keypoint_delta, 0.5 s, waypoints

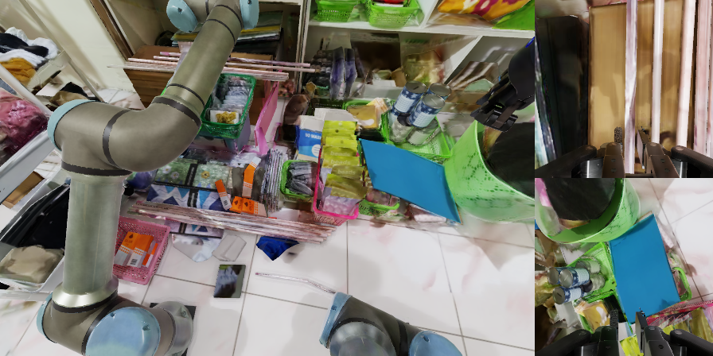R 358 265 291, 28 87 41, -50 50 -71, 20. L -166 459 842, 6 95 32, -17 33 -93, 18. Camera 750, -3 86 52, 100 3 0

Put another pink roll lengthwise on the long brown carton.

R500500500502497503498502497 L500484495500501497502498505
